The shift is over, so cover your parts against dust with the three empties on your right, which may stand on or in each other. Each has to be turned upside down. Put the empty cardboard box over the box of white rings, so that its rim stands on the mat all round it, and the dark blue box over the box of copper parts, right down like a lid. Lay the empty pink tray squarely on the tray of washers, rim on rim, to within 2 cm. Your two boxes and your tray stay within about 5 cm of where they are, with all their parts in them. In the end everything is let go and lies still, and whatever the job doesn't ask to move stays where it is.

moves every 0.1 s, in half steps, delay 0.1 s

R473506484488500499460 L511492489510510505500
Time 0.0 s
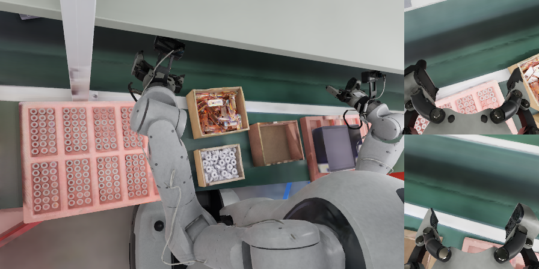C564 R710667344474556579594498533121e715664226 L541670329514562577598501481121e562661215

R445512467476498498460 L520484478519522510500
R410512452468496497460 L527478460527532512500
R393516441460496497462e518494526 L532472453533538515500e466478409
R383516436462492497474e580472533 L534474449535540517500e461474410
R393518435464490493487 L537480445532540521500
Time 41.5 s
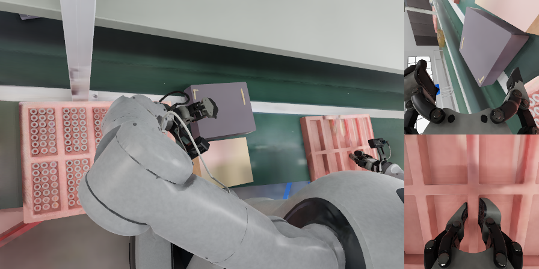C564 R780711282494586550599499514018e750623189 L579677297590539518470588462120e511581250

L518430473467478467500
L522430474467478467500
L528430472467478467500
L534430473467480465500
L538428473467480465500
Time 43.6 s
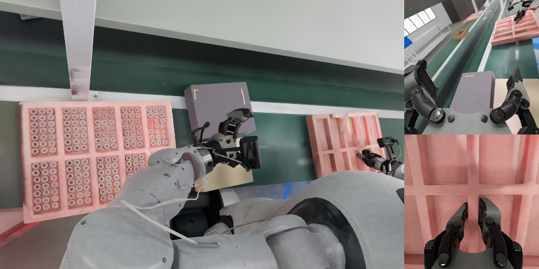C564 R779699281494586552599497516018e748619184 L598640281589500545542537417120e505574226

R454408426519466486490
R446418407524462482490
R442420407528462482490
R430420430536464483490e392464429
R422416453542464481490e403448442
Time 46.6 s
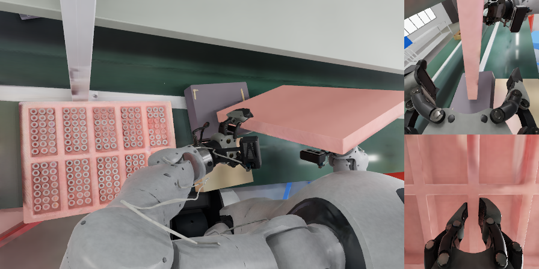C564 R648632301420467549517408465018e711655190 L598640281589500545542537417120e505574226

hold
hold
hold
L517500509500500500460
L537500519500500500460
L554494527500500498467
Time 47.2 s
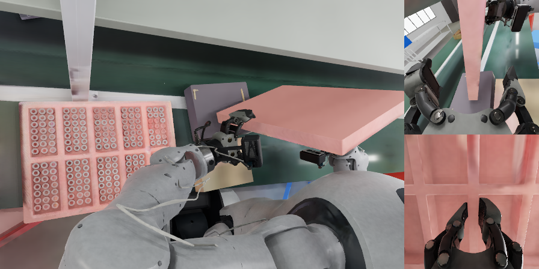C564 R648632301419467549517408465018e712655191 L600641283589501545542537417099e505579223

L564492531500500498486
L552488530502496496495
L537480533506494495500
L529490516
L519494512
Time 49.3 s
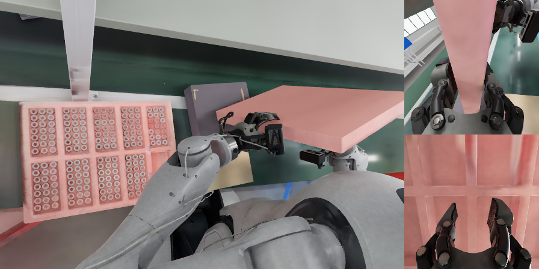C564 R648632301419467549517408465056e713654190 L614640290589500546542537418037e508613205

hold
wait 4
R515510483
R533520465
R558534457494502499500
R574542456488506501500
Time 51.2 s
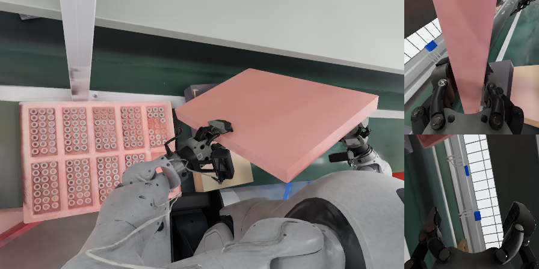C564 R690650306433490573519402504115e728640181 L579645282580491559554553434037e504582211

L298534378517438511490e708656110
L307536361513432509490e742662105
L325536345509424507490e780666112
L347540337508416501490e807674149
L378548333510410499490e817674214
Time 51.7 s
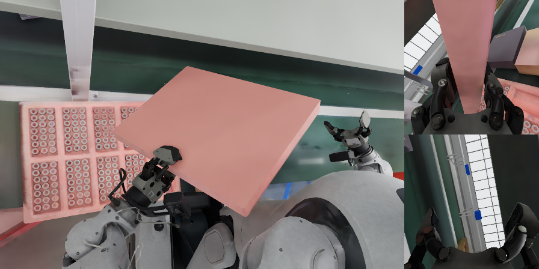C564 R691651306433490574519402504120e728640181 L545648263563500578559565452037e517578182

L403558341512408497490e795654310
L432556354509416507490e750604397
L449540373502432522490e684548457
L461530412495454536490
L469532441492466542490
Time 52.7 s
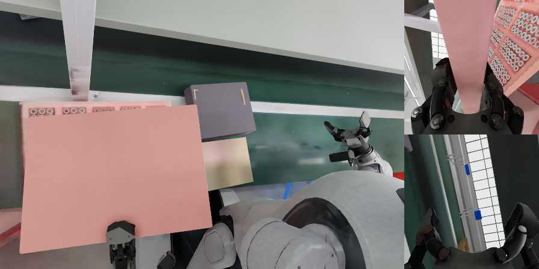C564 R691650306433490574519402504120e728640181 L519673228491512599527596491037e580609148

L484552543491498533490
L487538531494498524490
L490524523496500518490
L493514509497498508490
L496504504
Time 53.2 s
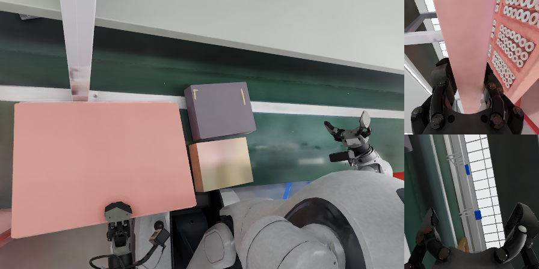C564 R691650306433490574519402504120e728640181 L517683236488516598503599484037e579618152

hold
hold
hold
L496512504504498500490
L495526508508500503490
L495544512510500501490
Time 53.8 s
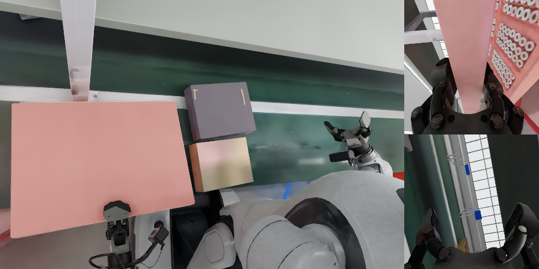C564 R691650306433490574519402504120e728640181 L516685237487514598502599486037e579621153

L495552516512498501490
L495546514510498501490
L495538512
L495526508
L499520506e508528521
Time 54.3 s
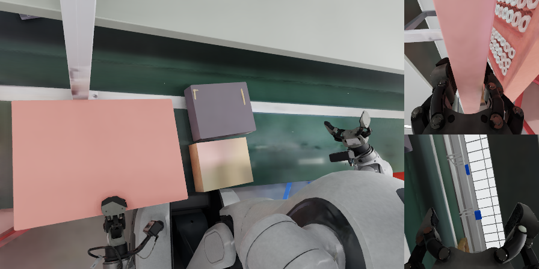C564 R691650306433490574519402504120e728640181 L515695240486507599501600493037e576631158

L500516502e514526519
L498512500
L496508498
L498504498
L498502498
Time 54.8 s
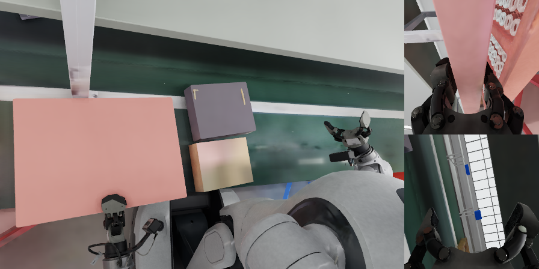C564 R691650306433490574519402504120e728640181 L516697241486507599501600493037e577635161

L498502498
L498502498
L498502498
L498502498
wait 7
L498500500500500500514
L498500500500500500506
hold
hold
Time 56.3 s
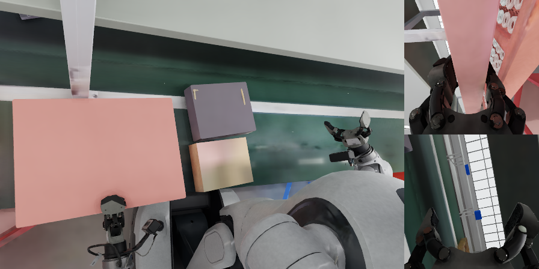C564 R691650306433490574519402504120e728640181 L515698240486508599501600493044e577635161

hold
hold
hold
L502494500492502499516
L502488498482502496516
L503490492472500498527
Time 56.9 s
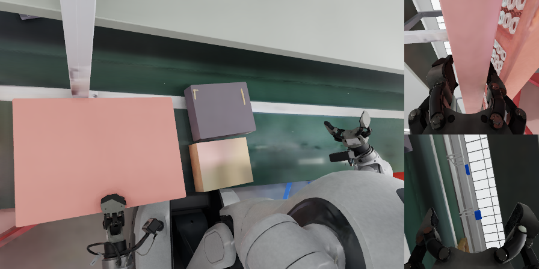C564 R691650306433490574519402504120e728640181 L515697241487512598502599489052e577633160

L503498488464500497519
L503498490468500497520
L501498492474500498511
L504498480486500499506
L505496468
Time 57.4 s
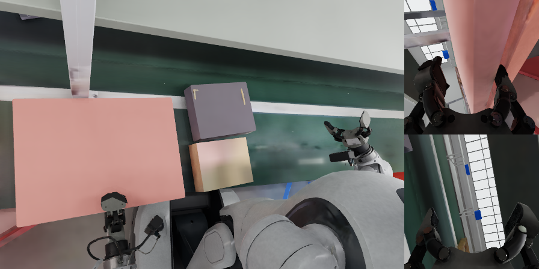C564 R691650306433490574519402504120e728640181 L516697239487537592505593464083e580623154

L506496452
L505494442
L506490432
L506488426
L504494452e499472488
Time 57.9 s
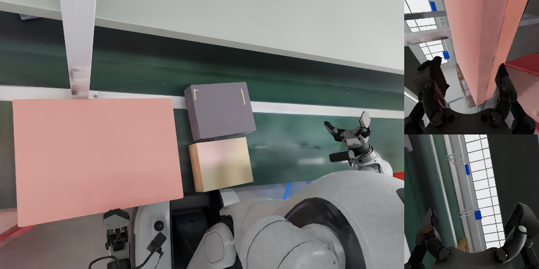C564 R691650306433490574519402504120e728640181 L517694227488537592505593464083e582618152

L500502480e493484493
L502504498
hold
L502502496
L502502496
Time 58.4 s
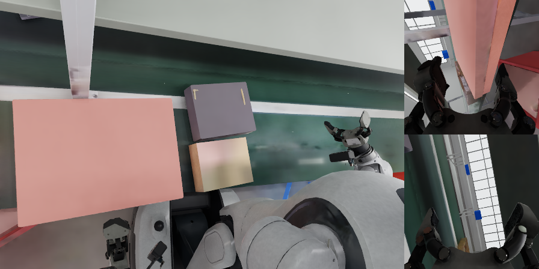C564 R691650306433490574519402504120e728640181 L517694223487537592505593463083e582615150

hold
hold
hold
hold
hold
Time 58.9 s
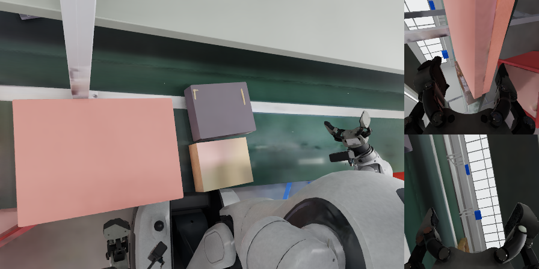C564 R691650306433490574519402504120e728640181 L518694223487538592505593463083e582615150

hold
hold
hold
hold
hold
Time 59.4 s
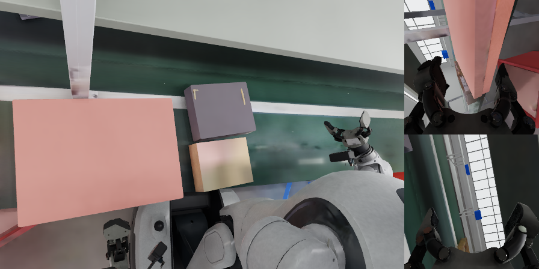C564 R691650306433490574519402504120e728640181 L518694223487538592505593463083e582615150

done
